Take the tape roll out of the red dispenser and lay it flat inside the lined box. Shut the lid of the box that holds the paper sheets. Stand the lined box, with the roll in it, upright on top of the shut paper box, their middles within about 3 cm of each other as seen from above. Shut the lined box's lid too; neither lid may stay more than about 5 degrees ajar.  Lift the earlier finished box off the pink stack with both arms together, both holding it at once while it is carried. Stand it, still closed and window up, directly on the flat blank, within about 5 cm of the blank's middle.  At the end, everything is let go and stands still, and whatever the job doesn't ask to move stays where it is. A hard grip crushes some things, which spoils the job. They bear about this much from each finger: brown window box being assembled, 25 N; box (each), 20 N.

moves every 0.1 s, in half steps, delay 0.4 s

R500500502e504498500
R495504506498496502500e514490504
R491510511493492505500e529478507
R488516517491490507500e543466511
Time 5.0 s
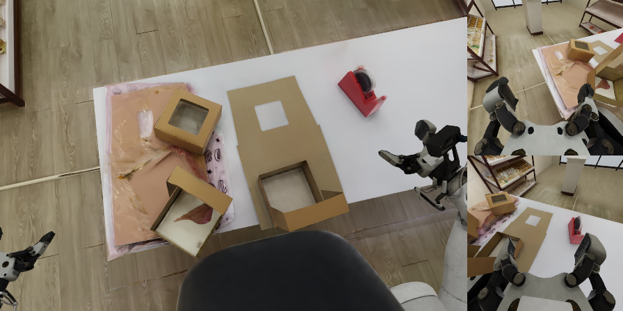C572 R599675326444527578581501558121e614686206 L385670272518529594598499482120e433692176

R486524520487488507500e554454516
R485534524483486508500e562442523
R489544529479486508500e567430534
R494554532475490507500e566420542
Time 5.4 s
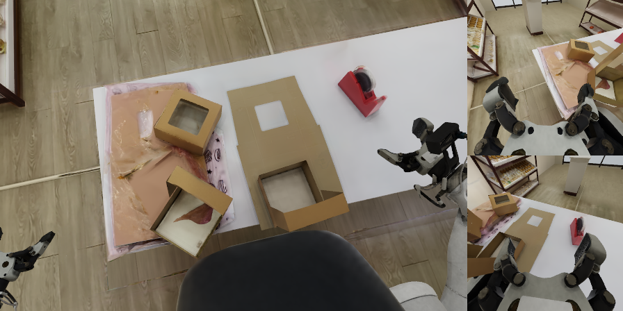C572 R597675328440527575579505562121e619682208 L385670272518529594598499482120e433692176

R500564536471494507500e563412552
R508574537470496503500e555406563
R519582541470500499500e546402576
R529586544470504495500e533402584
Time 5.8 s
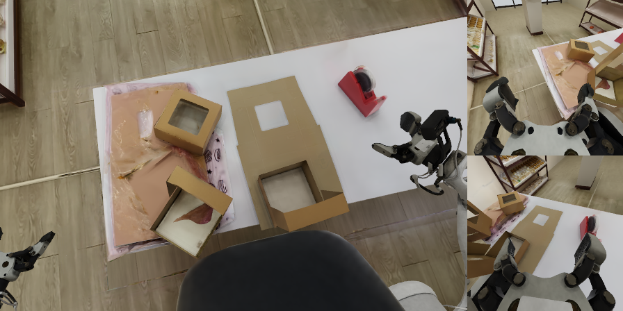C572 R594682334431532565572518567121e631669214 L385670272518529594598499482120e433692176

R539586547471508489500e517404593
R549582550476510483500e503410599
R554574555480512480500e488418601
R560564559485512474500e474428604
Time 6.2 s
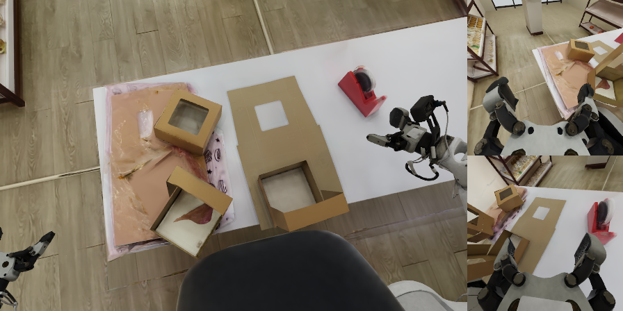C572 R597696342430542558571532562121e640651229 L385670272518529594598499482120e433692176

R553550563491508473500e462440602
R551532568497508471500e455448597
R538518573503504472500e447462591
R528510572507500473500e444472582
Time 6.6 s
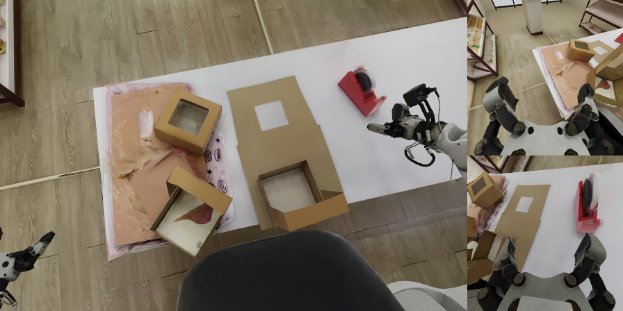C572 R607709354441557557580531551121e639634248 L385670272518529594598499482120e433692176

R514502568509498475500e446480570
R505496561508498479500e449486557
R496492552508498483500e457492545
R496494538506498487500e468496533
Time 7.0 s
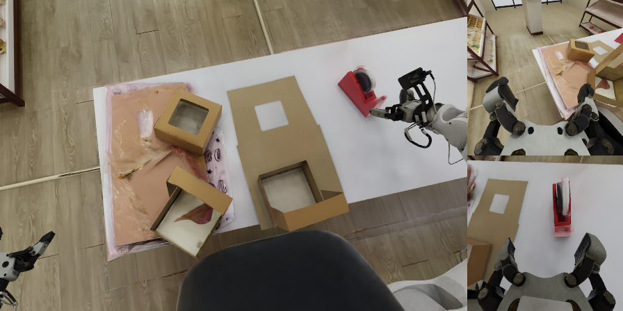C572 R615712370455565561586515549121e630626266 L385670272518529594598499482120e433692176

R495496522503498492500e480500518
R501500508e491502507
hold
hold
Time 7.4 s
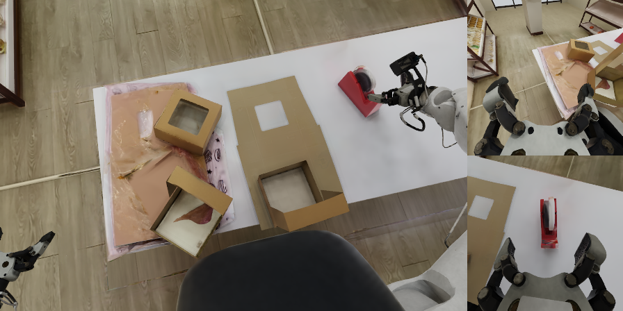C572 R615711380462567564586502550121e622623276 L385670272518529594598499482120e433692176

hold
hold
R494520517494500495492
R484542532491500493492
